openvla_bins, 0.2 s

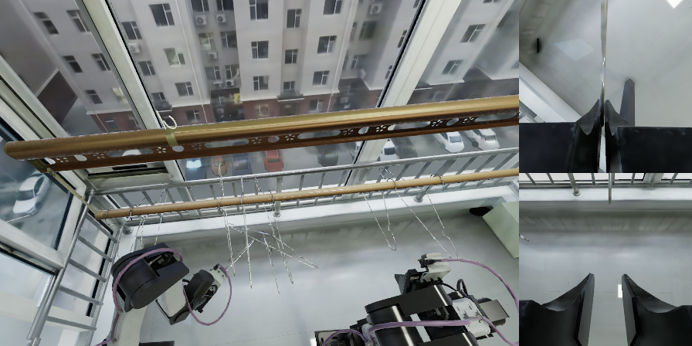R 435 312 739, -10 -38 92, 99 -9 7, 29. L -208 458 916, 20 19 96, 74 61 -28, 2. Camera 859, -3 -63 -78

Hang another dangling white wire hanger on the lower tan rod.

128 128 128 128 128 128 88 124 124 118 123 125 131 0
